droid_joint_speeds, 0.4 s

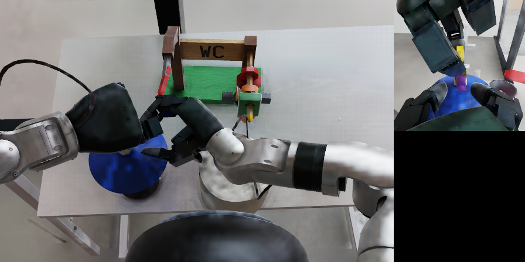R joints -70 -30 83 0 72 11 -38, 290 105 157, -23 94 -26, 97 23 -2, 32, tips -14 66 132, -16 107 129, -50 44 61. L joints -67 89 -71 -21 34 -19 7, 281 139 186, 16 9 -98, 22 -97 -5, 37, tips 29 63 122, 32 108 128, 53 42 46. Camera -8 5 766, 46 3 -89, 1 -100 -3

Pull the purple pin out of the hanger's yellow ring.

[-0.01, 0.08, 0.00, 0.05, -0.01, 0.01, -0.01, 0.69, 0.000, 0.000, 0.000, 0.000, 0.000, 0.000, 0.000, 0.000, 0.000, 0.00, 0.00, 0.00, 0.00, 0.00, 0.00, 0.00, 1.00, 0.000, 0.000, 0.000, 0.000, 0.000, 0.000, 0.000, 0.000, 0.000]
